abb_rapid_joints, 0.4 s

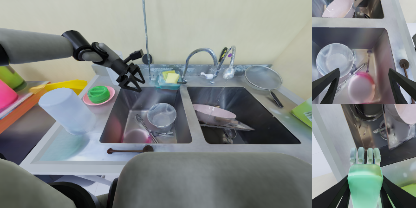R joints -52 118 -57 -93 24 -20 -74, 276 -552 175, 5 17 -98, 95 -32 0, 41. L joints -85 67 -79 -100 52 6 -73, 433 130 205, -16 -71 -69, -99 10 13, 79. Torso joints 628. Base. Camera 64 61 463, 70 0 -72, 0 -100 0
T_ROB_R: MoveAbsJ [-51.7,117.5,-57.3,-93.0,24.0,-20.3,-74.1], vmax, fine, tool0;
T_ROB_R: g_MoveTo 41.1;
T_ROB_L: MoveAbsJ [-85.3,67.2,-78.7,-99.6,52.5,6.2,-73.1], vmax, fine, tool0;
T_ROB_L: g_MoveTo 79.0;
Set_torso [627.7];
Set_base [0.0,0.0,0.0];

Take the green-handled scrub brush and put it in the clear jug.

T_ROB_R: MoveAbsJ [-55.0,119.4,-58.7,-96.1,31.7,-22.8,-78.3], vmax, fine, tool0;
T_ROB_R: g_MoveTo 0.0;
T_ROB_L: MoveAbsJ [-86.1,64.8,-76.8,-99.5,57.4,9.3,-73.2], vmax, fine, tool0;
T_ROB_L: g_MoveTo 79.6;
